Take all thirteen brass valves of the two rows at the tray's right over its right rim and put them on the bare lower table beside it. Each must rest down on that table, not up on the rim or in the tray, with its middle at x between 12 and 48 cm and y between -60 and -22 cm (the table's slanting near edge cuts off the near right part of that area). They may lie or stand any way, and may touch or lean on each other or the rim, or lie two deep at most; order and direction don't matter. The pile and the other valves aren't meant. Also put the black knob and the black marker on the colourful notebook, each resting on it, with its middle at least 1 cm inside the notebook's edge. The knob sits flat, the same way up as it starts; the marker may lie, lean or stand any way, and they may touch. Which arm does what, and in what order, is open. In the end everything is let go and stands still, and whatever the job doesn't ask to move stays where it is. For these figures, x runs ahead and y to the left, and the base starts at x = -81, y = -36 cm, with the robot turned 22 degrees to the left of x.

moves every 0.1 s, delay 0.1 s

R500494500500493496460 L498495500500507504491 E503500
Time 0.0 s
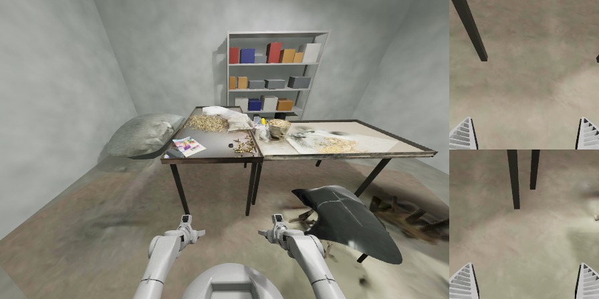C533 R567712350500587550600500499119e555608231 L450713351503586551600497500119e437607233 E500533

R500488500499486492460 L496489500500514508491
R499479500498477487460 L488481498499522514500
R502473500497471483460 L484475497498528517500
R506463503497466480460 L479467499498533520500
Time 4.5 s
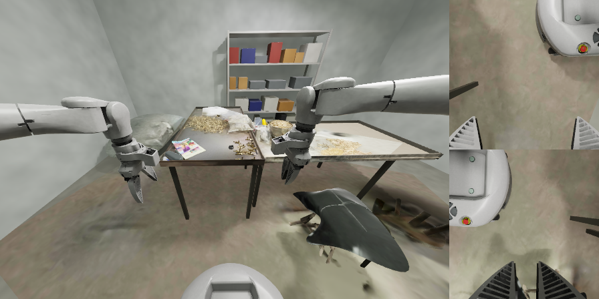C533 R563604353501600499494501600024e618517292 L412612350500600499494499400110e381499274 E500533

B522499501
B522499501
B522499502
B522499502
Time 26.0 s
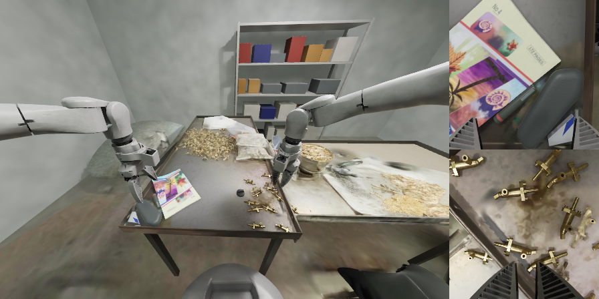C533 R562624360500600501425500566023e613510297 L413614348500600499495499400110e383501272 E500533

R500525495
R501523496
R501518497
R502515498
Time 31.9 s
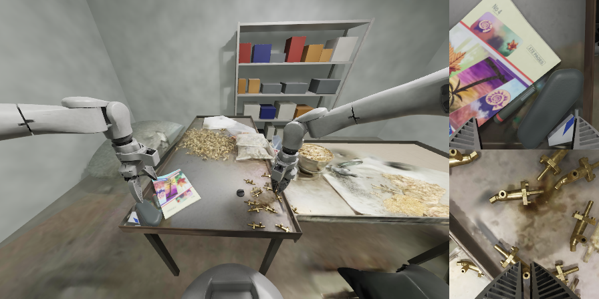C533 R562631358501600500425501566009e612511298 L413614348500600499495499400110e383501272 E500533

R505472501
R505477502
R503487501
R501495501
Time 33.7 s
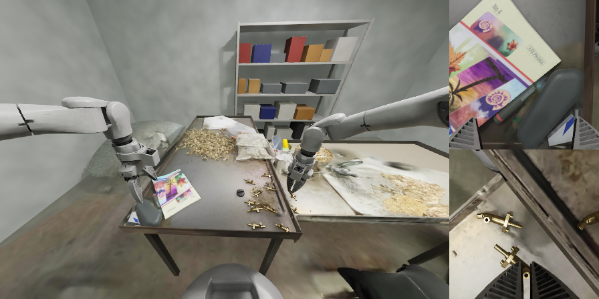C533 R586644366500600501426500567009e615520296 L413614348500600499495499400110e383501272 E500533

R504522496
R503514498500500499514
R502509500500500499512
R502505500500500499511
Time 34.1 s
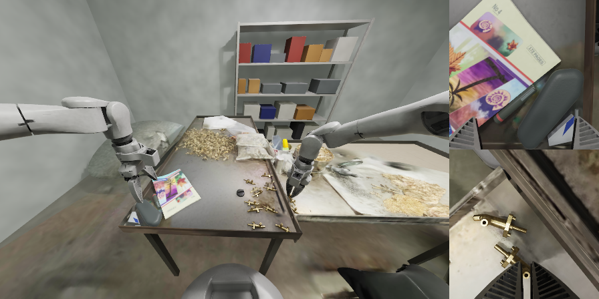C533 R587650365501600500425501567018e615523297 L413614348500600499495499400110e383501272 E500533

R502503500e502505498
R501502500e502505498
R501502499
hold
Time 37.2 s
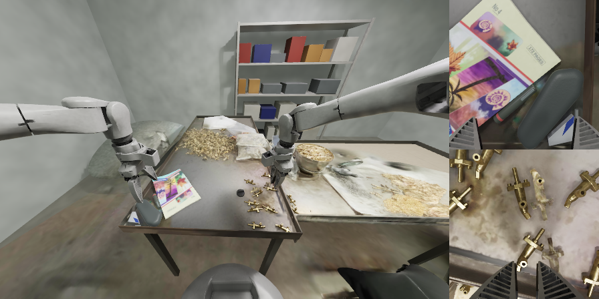C533 R562632368502600500477500597023e607514304 L413614348500600499495499400110e383501272 E500533

R500511498
R501507499
R501503500500501500477
R500501500500500500477
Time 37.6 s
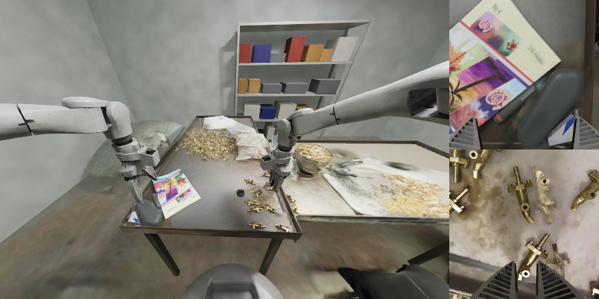C533 R562635368502600500477501597009e606516304 L413614348500600499495499400110e383501272 E500533

R500501500500500500492
R500501500500500501492
R500500500500500500492
R500494499
R500487499
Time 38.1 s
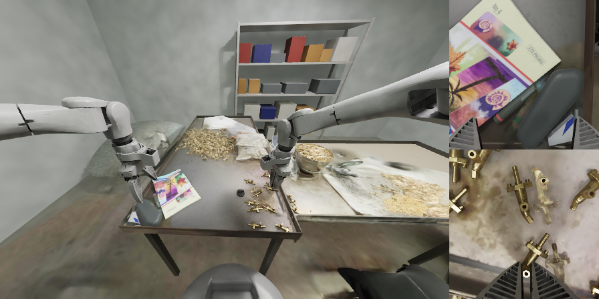C533 R562635368502600500477501597009e607515304 L413614348500600499495499400110e383501272 E500533

R501475499
R502468500
R504470501
R505476501
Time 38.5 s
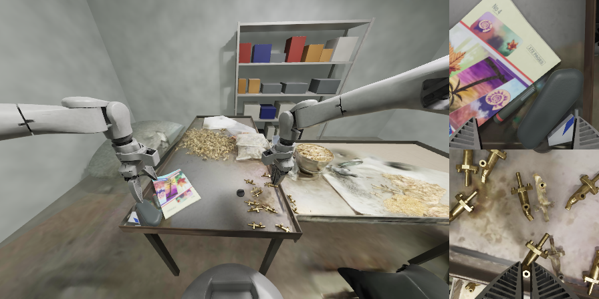C533 R562625368502600500478501597009e607511303 L413614348500600499495499400110e383501272 E500533

R504487500
R502495499
R502500498
R502500498
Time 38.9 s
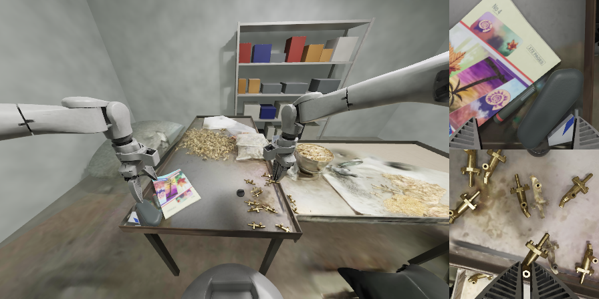C533 R562621368501600500478500597009e608509301 L413614348500600499495499400110e383501272 E500533

R502500498
R502500498
R502500498
R502501499
R502501499
R502501499
R502501499
R502501499
R503501499
R511495501
R518489504
R530482509
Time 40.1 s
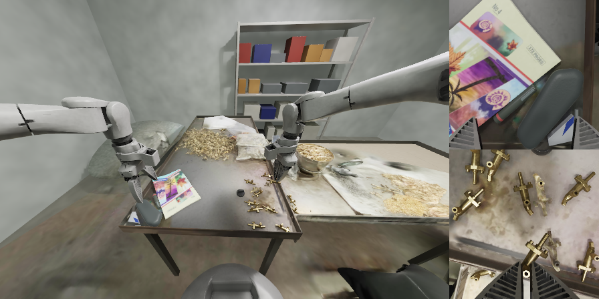C533 R566619368502600499477501597009e610509300 L413614348500600499495499400110e383501272 E500533

R539479511
R545494513
R548510514
R539534508
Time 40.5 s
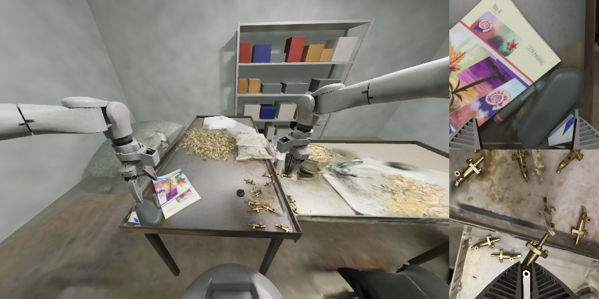C533 R583616373502600501477500597009e613510296 L413614348500600499495499400110e383501272 E500533

R527551503e500521505
R516560500e497525509
R508560500
R504552498
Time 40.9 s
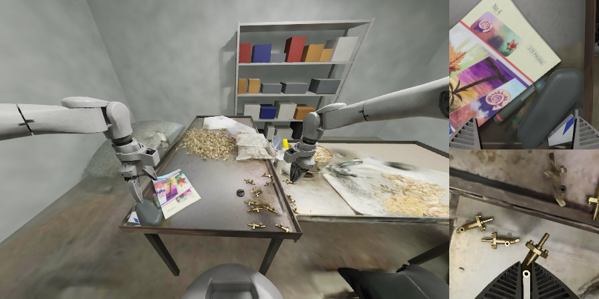C533 R591637375502600500478500597009e614518298 L413614348500600499495499400110e383501272 E500533

R499541499
R497527502
R497520502
R496511503500499501514
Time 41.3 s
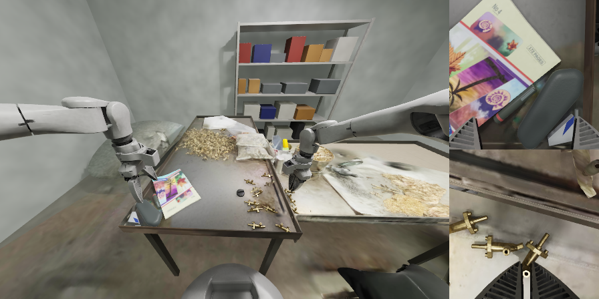C533 R592650374502600499478501597009e612525300 L413614348500600499495499400110e383501272 E500533

R496506503500499501512
R497502503501500501511
R497501502
R497500503
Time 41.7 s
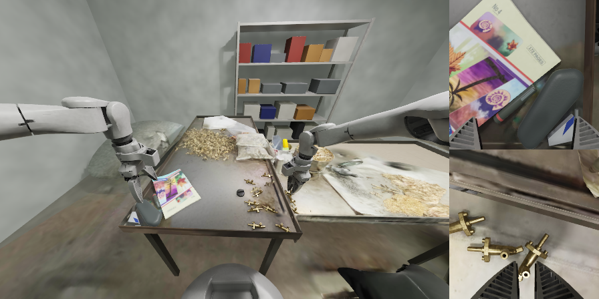C533 R592651374501600499477501597020e612527300 L413614348500600499495499400110e383501272 E500533

R498499503
R498499503
R498499503
R498499504
R498499504
R498499503
R498499503
R498499503
R498499503
R498499503
R499499502
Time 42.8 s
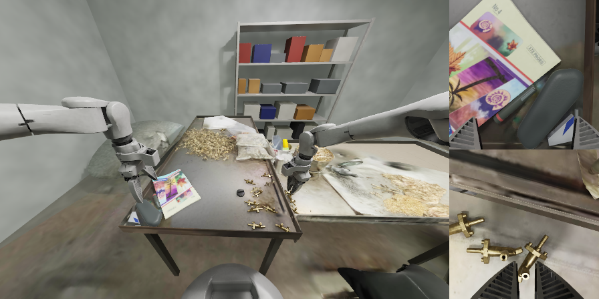C533 R591651374501600500477501597020e612527300 L413614348500600499495499400110e383501272 E500533

hold
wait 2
R499489501
R498477501
R493462503500500500505
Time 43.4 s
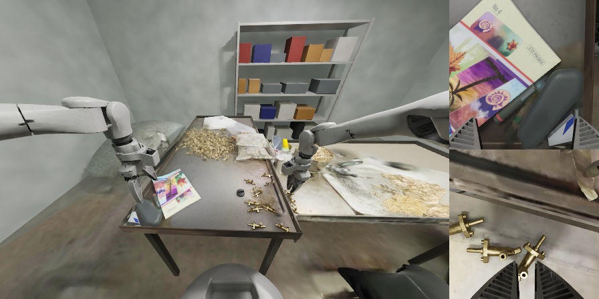C533 R591647374501600500477501597020e612524300 L413614348500600499495499400110e383501272 E500533

R489453504500500500505
R473453509
R460455514
R458472513
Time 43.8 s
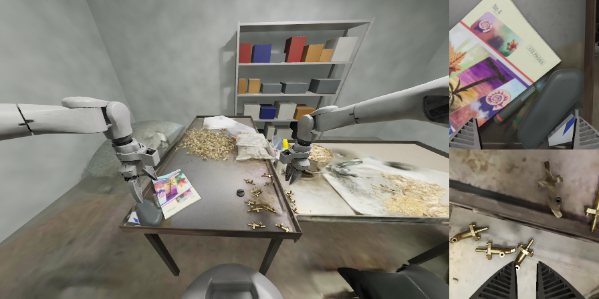C533 R581630378501600500478500597023e610517301 L413614348500600499495499400110e383501272 E500533

R461487511
R472498506
R481503502
R491503500
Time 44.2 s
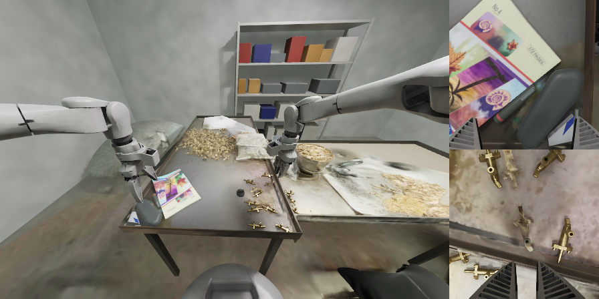C533 R570626382501600500477500597023e604515306 L413614348500600499495499400110e383501272 E500533

R496502499
R499502498
R499501498
R499501498
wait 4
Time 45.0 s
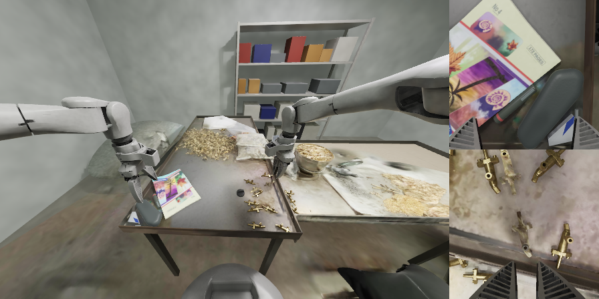C533 R569627381501600500477500597023e603515307 L413614348500600499495499400110e383501272 E500533

hold
R494502498
R488505497
R486512497
R489518498
R494518498
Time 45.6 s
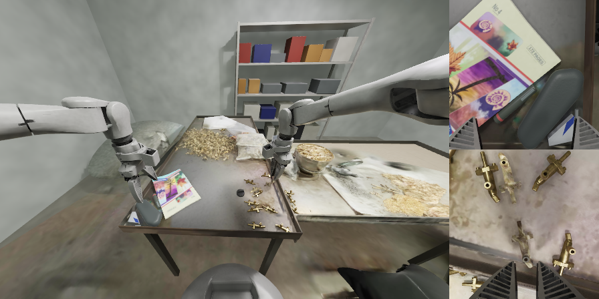C533 R565631380501600500477501597023e602517308 L413614348500600499495499400110e383501272 E500533

R497516499
R499510501
R499506501
R499502502500500500477
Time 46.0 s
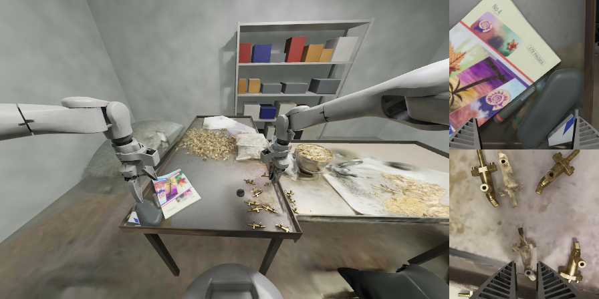C533 R564635380501600499477501597023e601519309 L413614348500600499495499400110e383501272 E500533

R500501502500500500477
R500500501500499500491
R499500500500499500492
R499500500500500500492
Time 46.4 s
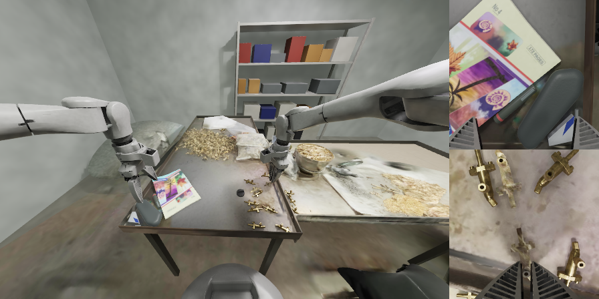C533 R564635380501600499477501597009e600519309 L413614348500600499495499400110e383501272 E500533

R500493500
R500486501
R501475502
R502467502
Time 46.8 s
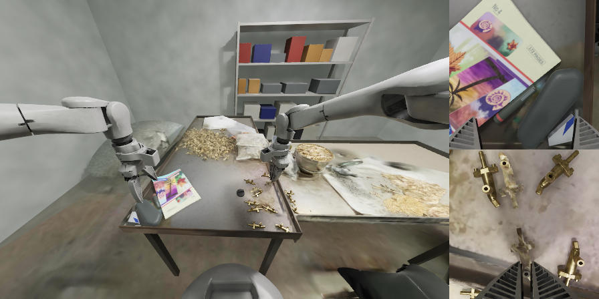C533 R564631379501600498477502597009e601517309 L413614348500600499495499400110e383501272 E500533

R503470503e501479495
R504475503e501482496
R507487502
R505496500
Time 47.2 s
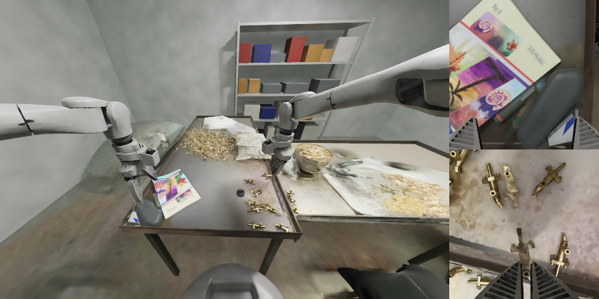C533 R564621381500600500477501597009e601512307 L413614348500600499495499400110e383501272 E500533

R504501498
R505501498
R503501499
R503501499
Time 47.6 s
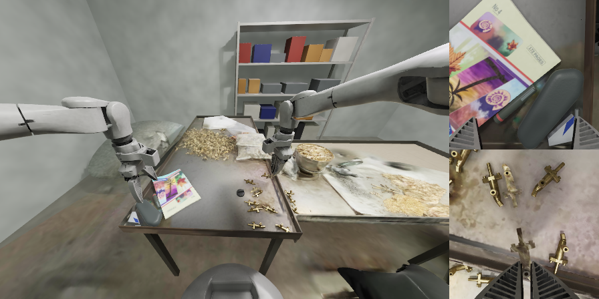C533 R564621380501600499477501597009e601511307 L413614348500600499495499400110e383501272 E500533

R503501499
R503501499
R503501499
R502500500
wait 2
R510499494
R519497487
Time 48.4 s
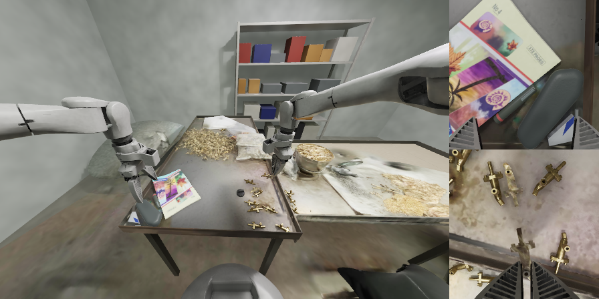C533 R566622379501600499477502597009e604510305 L413614348500600499495499400110e383501272 E500533

R529497480
R536497476
R541501471
R543505469
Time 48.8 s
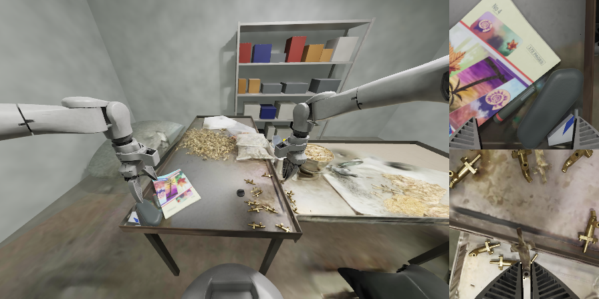C533 R581622368502600498477502597009e613509296 L413614348500600499495499400110e383501272 E500533

R541516470
R537523473
R530536477
R523545482
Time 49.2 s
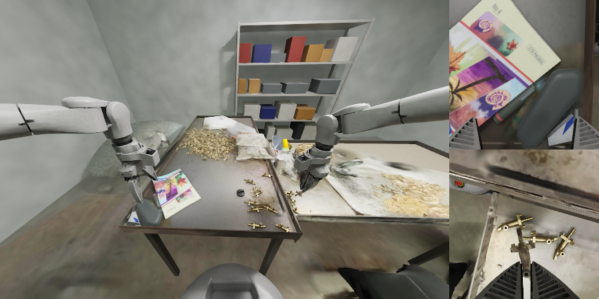C533 R597632356502600499477501597009e623512284 L413614348500600499495499400110e383501272 E500533

R514545487
R508540491e504527498
R505529496e503524499
R501522497
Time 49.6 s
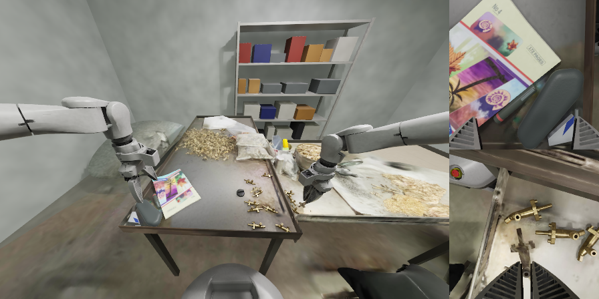C533 R601647352501600499477501597009e625520281 L413614348500600499495499400110e383501272 E500533

R501513500500500500514
R500506504501499499512
R498501506502499500510
R497499506
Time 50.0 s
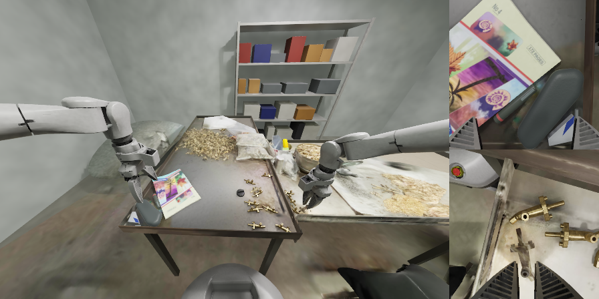C533 R602651351502600498477502597019e625523282 L413614348500600499495499400110e383501272 E500533

R498498505
R498498505
R498498505
R498498505
R498498505
R497498505
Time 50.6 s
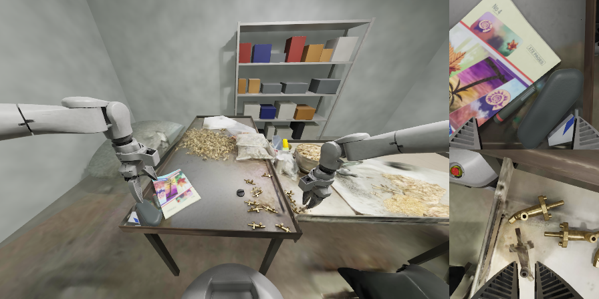C533 R602651351501600499477501597019e626523281 L413614348500600499495499400110e383501272 E500533

R498498504
hold
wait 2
R498487501
R497475499
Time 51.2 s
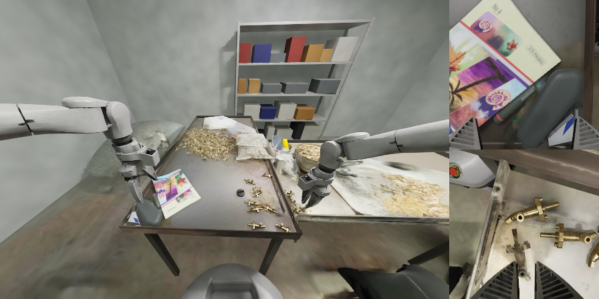C533 R601649352501600499476501597019e626521281 L413614348500600499495499400110e383501272 E500533

R487462496500501499505
R478456490499501499505
R460459485e501486495
R449466481e498487501
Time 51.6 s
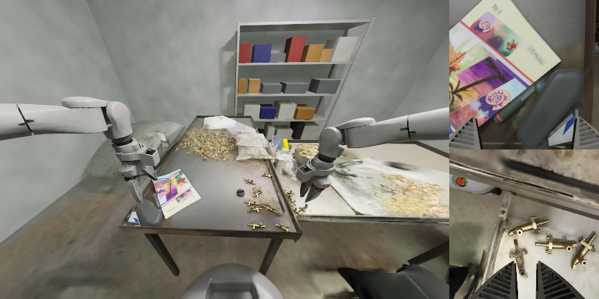C533 R591633349502600499476501597023e625516280 L413614348500600499495499400110e383501272 E500533

R439476479
R438486478
R447495480
R459502480
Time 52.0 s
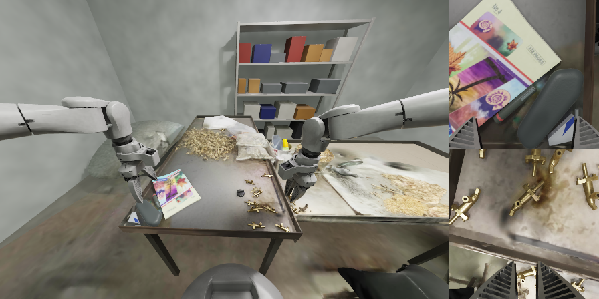C533 R566625343501600500477500597023e622512285 L413614348500600499495499400110e383501272 E500533

R472505485
R482506489
R492504493
R498503496
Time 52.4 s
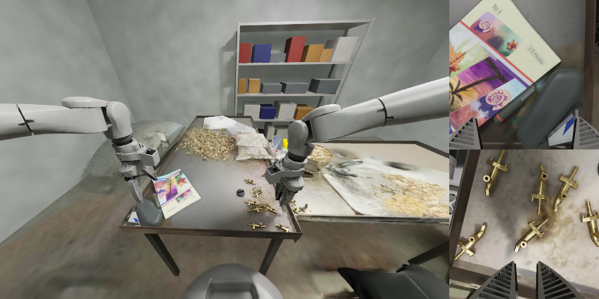C533 R558626339501600500477501597023e618511291 L413614348500600499495499400110e383501272 E500533

R500501498
R500501498
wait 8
R494502498
R487504497
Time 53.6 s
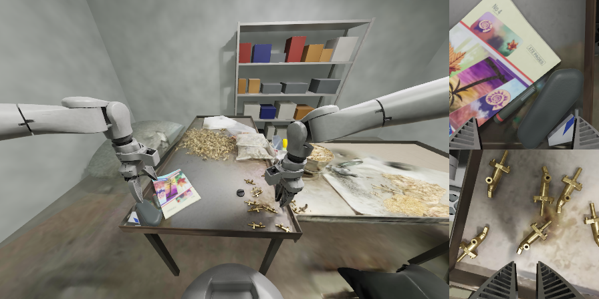C533 R556627339501600499477501597023e617511293 L413614348500600499495499400110e383501272 E500533

R487512496
R490519495
R495520496
R499517498
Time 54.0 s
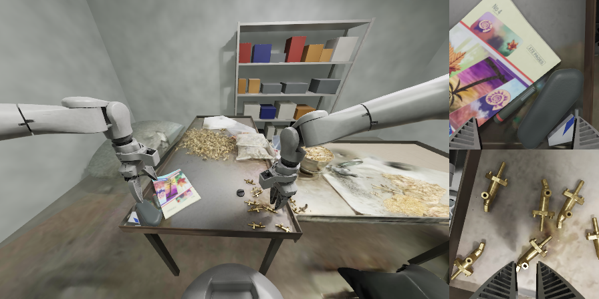C533 R552632337501600499477501597023e614513296 L413614348500600499495499400110e383501272 E500533

R501511499
R501507500
R501503501501500500477
R501501502501500500477
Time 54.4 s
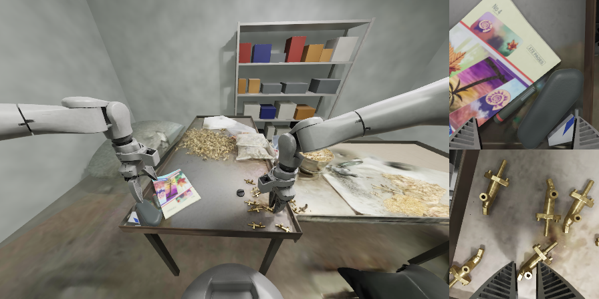C533 R552635337501600499477501597009e614515297 L413614348500600499495499400110e383501272 E500533

R502501501500500500492
R502501501500500500492
R502501501500500500492
R502494500
R502487500
R502476501
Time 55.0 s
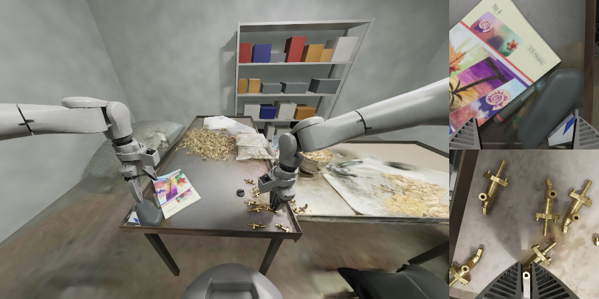C533 R552633337501600499477501597009e614514296 L413614348500600499495499400110e383501272 E500533

R503469502
R504471504
R504476504
R503487502e503499496
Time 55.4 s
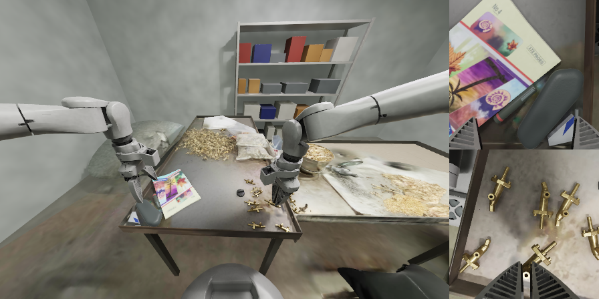C533 R553623337501600499477501597009e616510294 L413614348500600499495499400110e383501272 E500533

R503496501e502503499
hold
hold
hold
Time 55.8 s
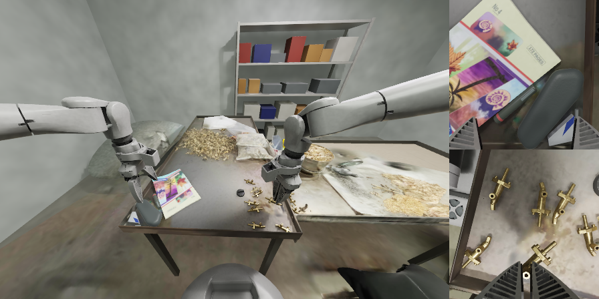C533 R553621338501600500477501597009e617510292 L413614348500600499495499400110e383501272 E500533

R511499508
R520498516
R536498524
R547497528
R556500528
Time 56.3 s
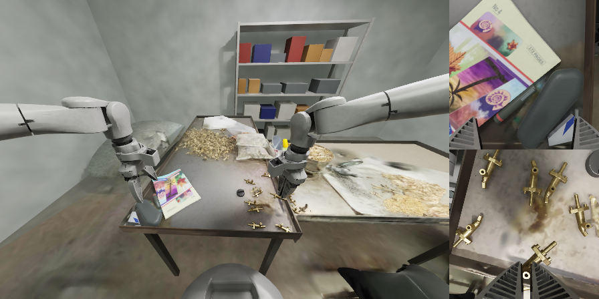C533 R566621346501600499476501597009e620511288 L413614348500600499495499400110e383501272 E500533

R562504527
R564515523
R563524519
R555541510
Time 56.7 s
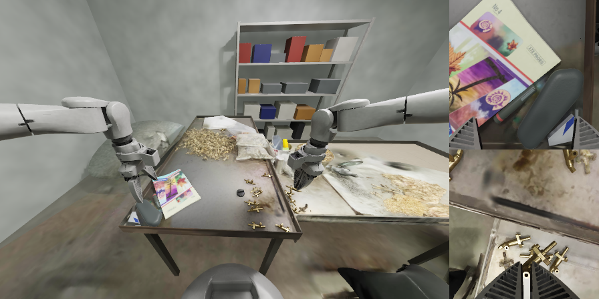C533 R590625358501600501476499597009e624516282 L413614348500600499495499400110e383501272 E500533

R547554505
R531554499
R519549495
R509536494
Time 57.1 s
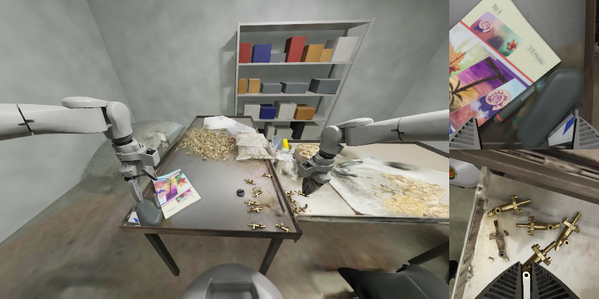C533 R603643360501600501477500597009e625523283 L413614348500600499495499400110e383501272 E500533

R504526496
R501515498499500499514
R500508500500500500512
R499503502500500500511
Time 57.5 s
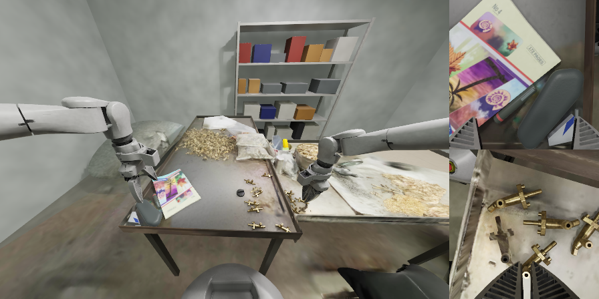C533 R604651359502600499477501597019e624526285 L413614348500600499495499400110e383501272 E500533

hold
hold
hold
hold
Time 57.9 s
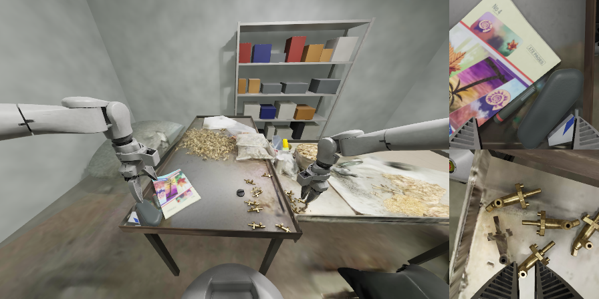C533 R604651359502600499477501597019e624526285 L413614348500600499495499400110e383501272 E500533

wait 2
R499488501
R497477502501501501500
R489465512502501501505
R483459519501501500505
R470460531502500500500
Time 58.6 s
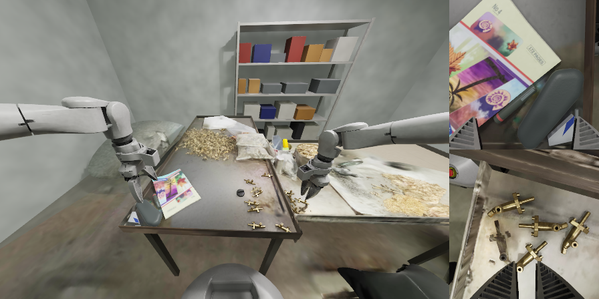C533 R600639362501600499478501597023e622523287 L413614348500600499495499400110e383501272 E500533

R464465537
R460475539502499499500
R458485539
R456492539501500498500
